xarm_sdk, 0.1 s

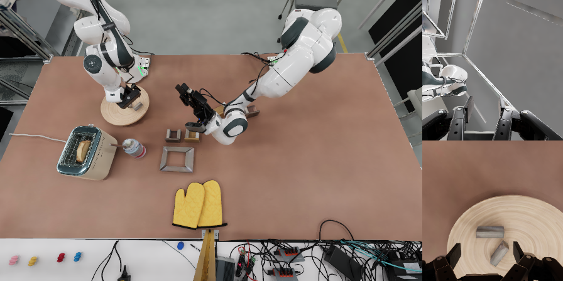R 268 -440 100, -16 -3 -99, 72 -68 -10, 84. L 411 -93 405, -33 -57 75, 39 64 66, 43. Camera 828 28 931, -35 -1 -94, 0 100 -1
right.set_servo_cartesian([268.4, -440.5, 100.1, -174.4, 7.8, 47.5])
right.set_gripper_position(798)
left.set_servo_cartesian([410.7, -93.2, 405.4, 41.2, 0.4, -30.9])
left.set_gripper_position(413)

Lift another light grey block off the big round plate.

right.set_gripper_position(796)
left.set_servo_cartesian([410.0, -94.2, 406.6, 41.8, 0.1, -30.6])
left.set_gripper_position(421)
